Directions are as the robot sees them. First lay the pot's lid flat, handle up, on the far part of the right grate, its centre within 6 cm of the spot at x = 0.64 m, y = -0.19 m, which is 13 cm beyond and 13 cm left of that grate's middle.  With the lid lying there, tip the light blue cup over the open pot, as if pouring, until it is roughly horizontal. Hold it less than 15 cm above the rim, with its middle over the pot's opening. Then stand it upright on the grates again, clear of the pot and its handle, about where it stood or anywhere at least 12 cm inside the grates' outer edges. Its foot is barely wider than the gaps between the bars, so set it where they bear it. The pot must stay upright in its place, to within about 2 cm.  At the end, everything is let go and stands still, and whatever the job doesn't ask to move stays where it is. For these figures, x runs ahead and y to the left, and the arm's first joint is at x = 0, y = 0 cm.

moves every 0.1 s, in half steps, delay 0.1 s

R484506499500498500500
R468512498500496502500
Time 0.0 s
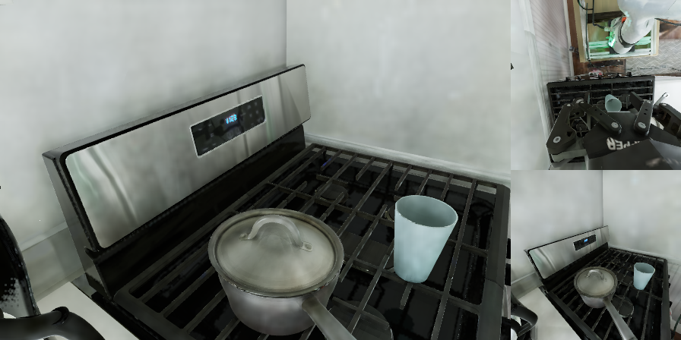C528 R599524352516598488436501423088e653464260

R440520497502492502500
R416528498502490504500
R402532495502490506500
R396536494502490506500
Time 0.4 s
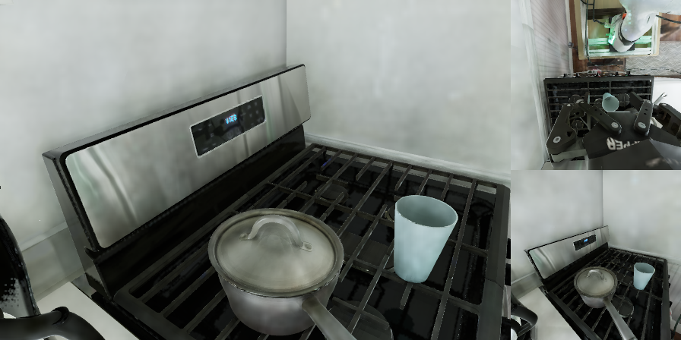C528 R592527351516598489440501420088e651463262

R396536496502490506500
R396536496504492506500
R420526496502496506500
R420526496502496506500
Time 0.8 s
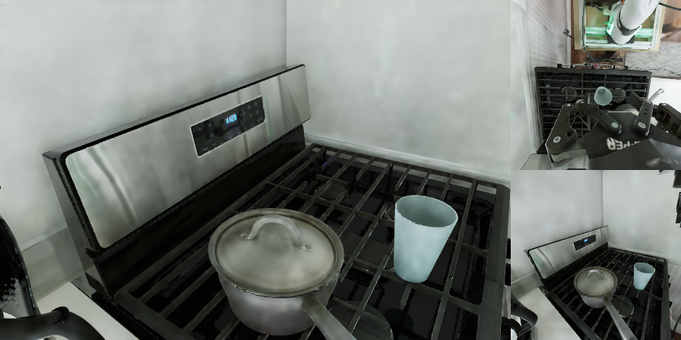C528 R579532351515599491446501416088e648460267

R416526496502494508500
R404528495502492508500
R420524496502494506500
R418524496502494506500
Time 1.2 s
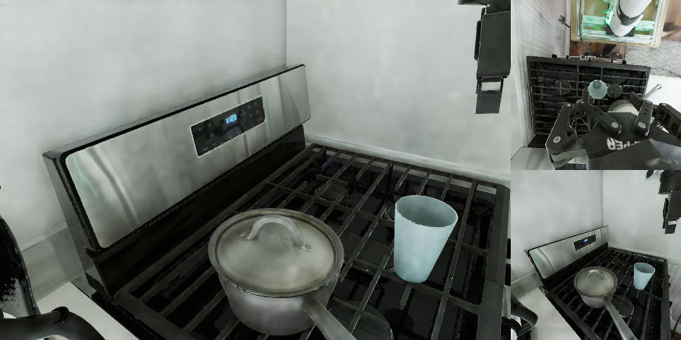C528 R568536350513599493450500413088e644459271

R412524497502494506500
R400526497502492508500
R418518498500496506500
R414518497500496506500
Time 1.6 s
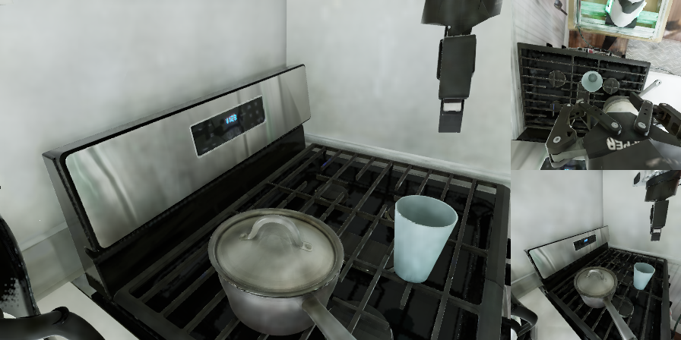C528 R557541349511599495455500411088e640457274

R408518501500494506500
R396522500502492506500
R414516499502494504500
R410518499500494504500
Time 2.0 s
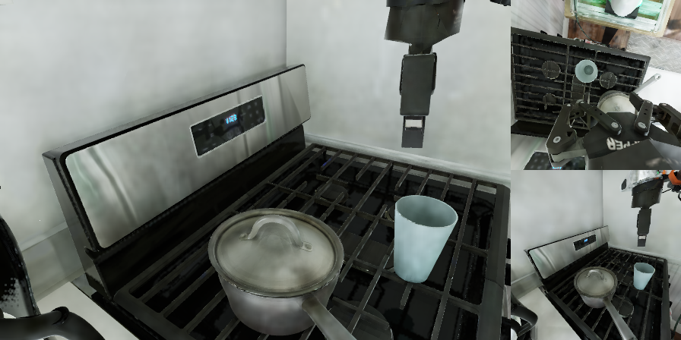C528 R547545348509599496459500409088e634456278

R406520499500494506500
R396522500500494508500
R414516499500496506500
R410518499500494506500
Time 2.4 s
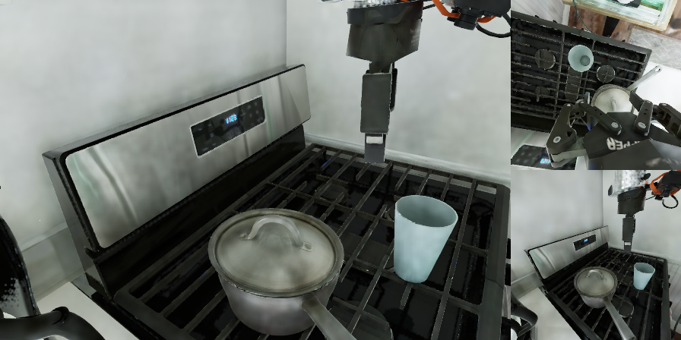C528 R536549348508600497463500407088e627455283

R406520501500494506500
R394522498502492508500
R412518499500494506500
R410522499500492506500
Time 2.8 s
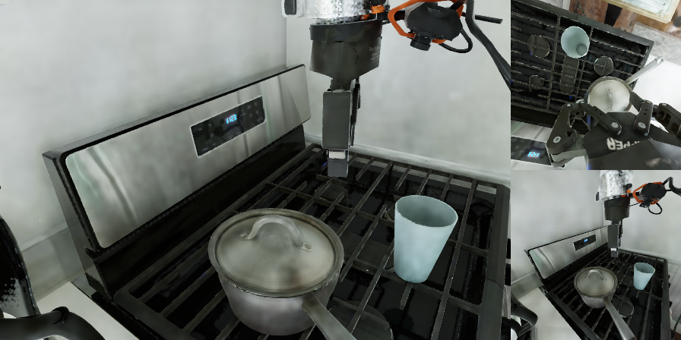C528 R525552347506600498468500405088e619455286

R414520499500492506500
R414520499500492506500
R420518500500492506500
R438510501498496506500
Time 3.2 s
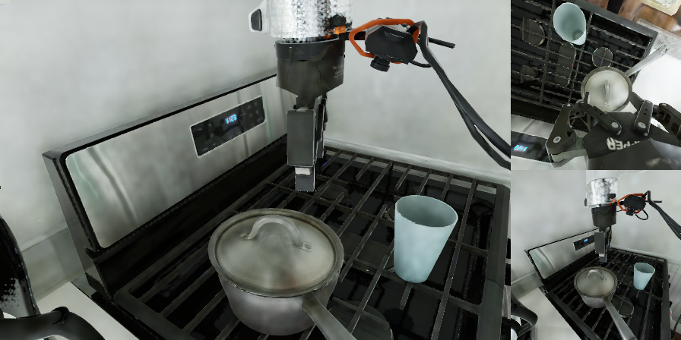C528 R515556347505600500472501404088e612456290

R448510501498494506500
R456510502500494506500
R458510500500492506500
R460510498500492506500
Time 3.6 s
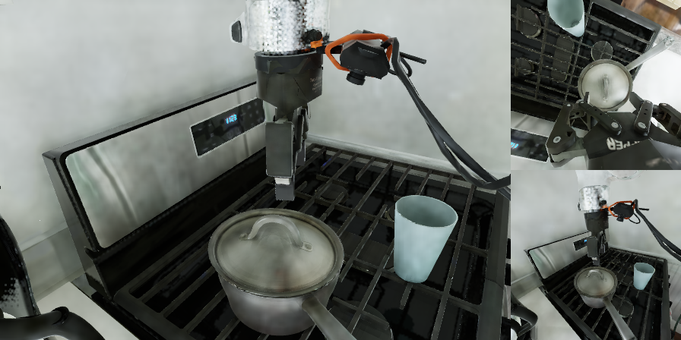C528 R510559347504600500474501403088e608457292

R464508500500492506500
R466506500500492506500
R470502500498494506500
R474504501500494506500
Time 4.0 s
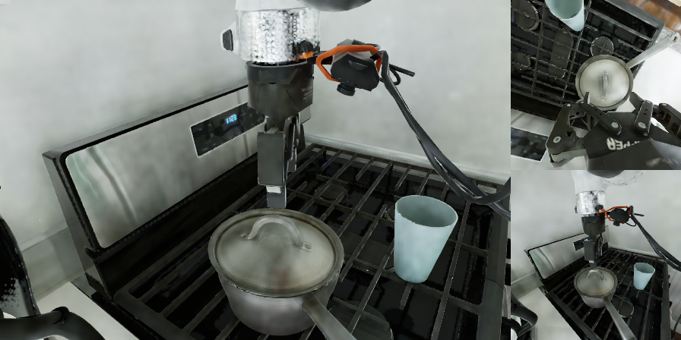C528 R507561347503600500476501403088e606457293

R476506501500492506500
R478504501500494506500
R482502499498496504500
R484500499
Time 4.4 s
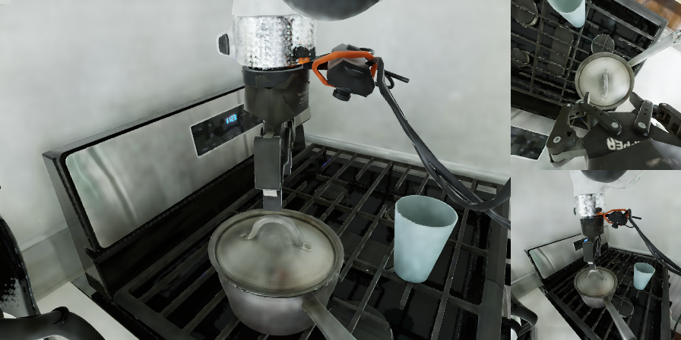C528 R506563347502600501478501402088e605458293

R486498499
R486496499
R484494499498496504500
R486494499
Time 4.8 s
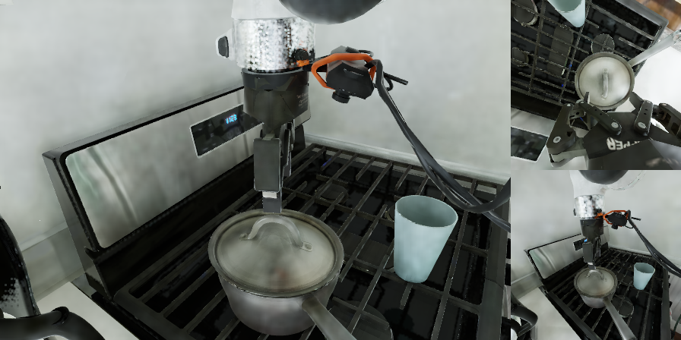C528 R505563347502600500479501402088e604458293

R488496499
R492500500
hold
hold
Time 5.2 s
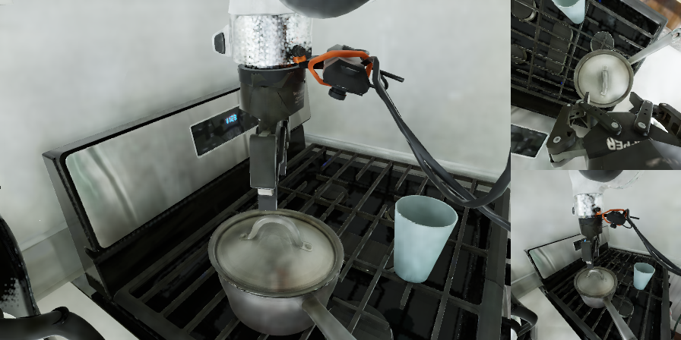C528 R504562347501600500480500402088e604458293

hold
hold
hold
hold
R504508502500504500487
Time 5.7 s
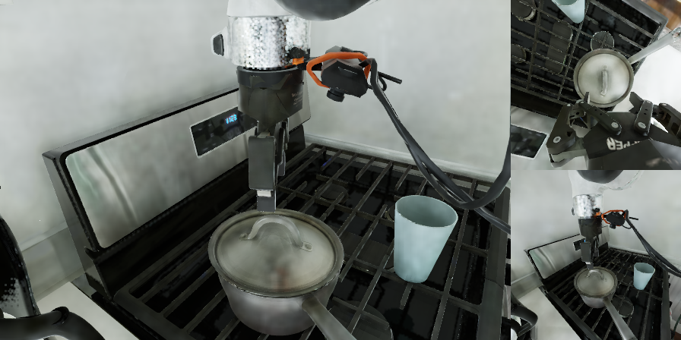C528 R503563347501600500480500402088e604458294

R506520504500506500487
R508544506500510500475
R510566509502512500485
R514574509502512500473
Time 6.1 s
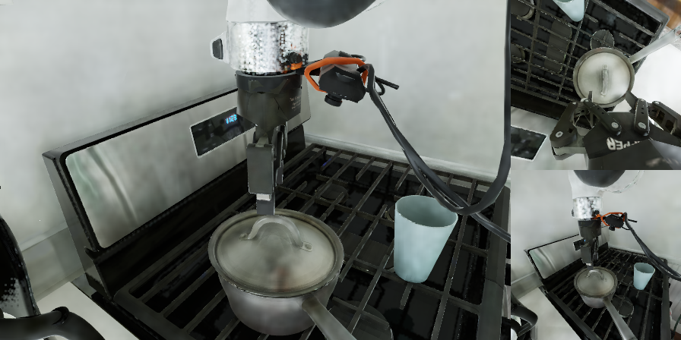C528 R503565347500600500479500402071e603458294

R516572507500510500481
R516554507500508500475
R516538505500508500485
R514520505502506500460
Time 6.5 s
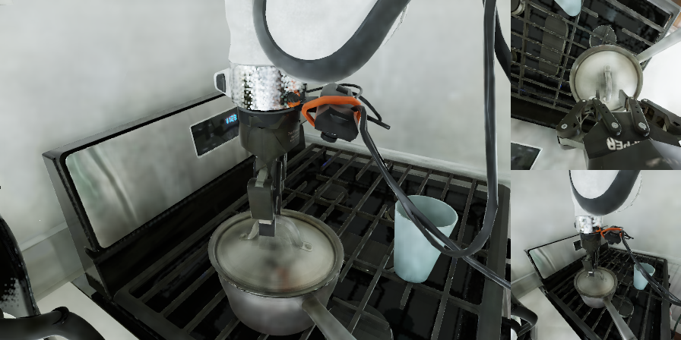C528 R503575347500600499478499403044e599460296

R514510503502506500460
R514504503502506500467
R516504503502506500476
R516504503502506500485
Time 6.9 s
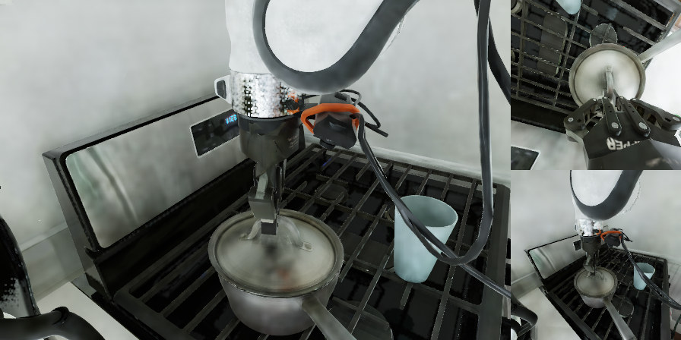C528 R503576348500600499477499403014e598460297

R516504501502506500488
R516504501502506500488
R516504501502504498488
R516504501
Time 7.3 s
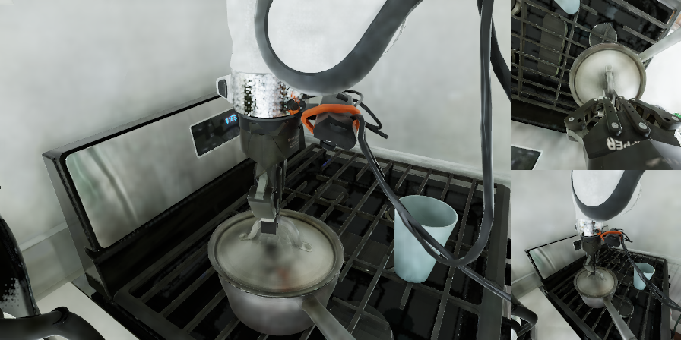C528 R503576348499600500475500403012e599460296

R516504501
R512502501
R506500500
R504484500
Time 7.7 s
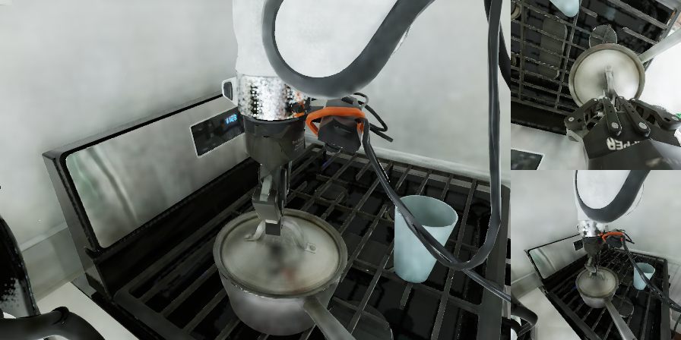C528 R504577348500600500474500403012e599460296

R504470498
R504442506500502500490
R505414512500506500490
R512412541500518498490
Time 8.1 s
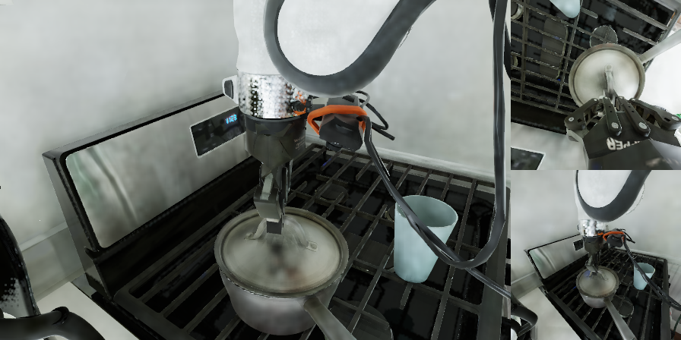C528 R505576348500600500474500403012e600459296

R514420567498530498490
R507442562500526500490
R506462574498526500490
R504474578498528498490
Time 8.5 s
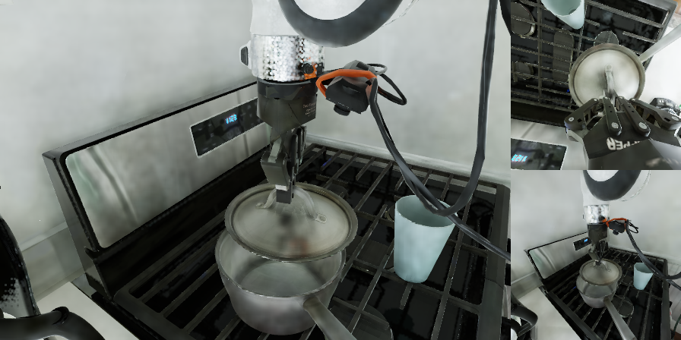C528 R509568356500600501462501407012e604458295

R503478588498532498490
R494480572498524498490
R492482578498524498490
R492484582498526498490
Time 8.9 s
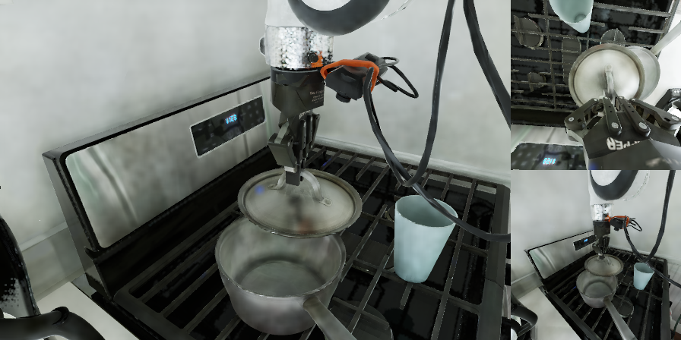C528 R513567366500600501449501414012e603459298

R495484594498530500490
R490484578496524500490
R492484582496526500490
R490482584496528500490
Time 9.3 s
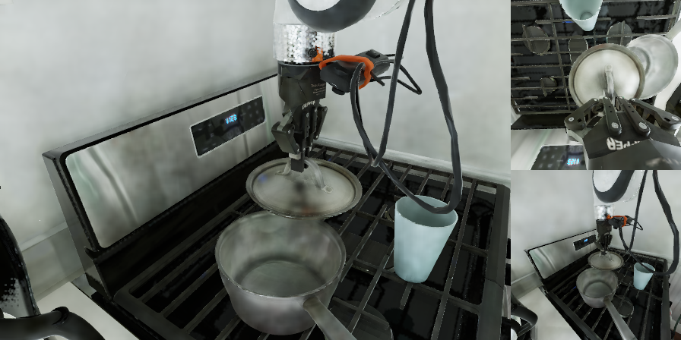C528 R517567377500600502438502421012e601460301

R491482592496532500490
R486482573494524502490
R486492577494524502490
R486500579494528502490
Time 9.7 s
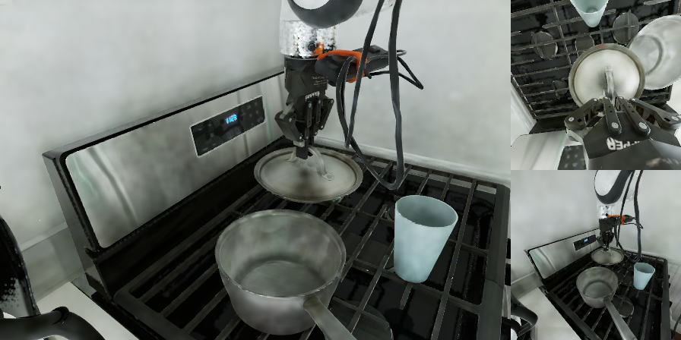C528 R520567389501600503428503431012e599462305

R487506589494532502490
R484502573494524502490
R482512573494524502490
R482522573494524504490
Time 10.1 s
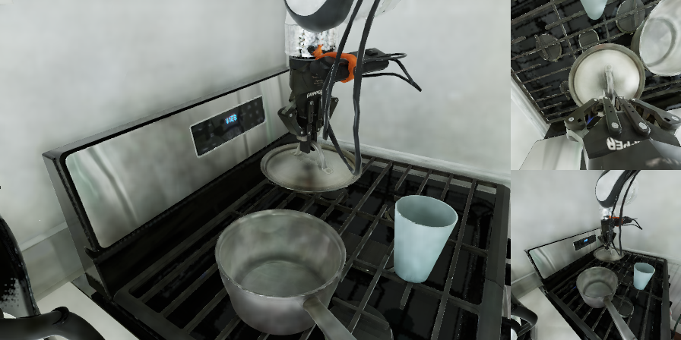C528 R523569399502600502419503441012e595465311

R484532579494528504490
R480524565496522504490
R479536563496524504490
R475548561498526504490
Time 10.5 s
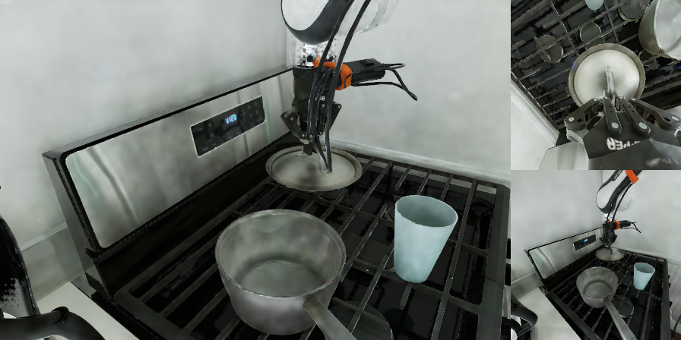C528 R526575408503600501412503452012e592469316

R473560565498530506490
R469546554500522506490
R467554546500526506490
R464554536502526506490
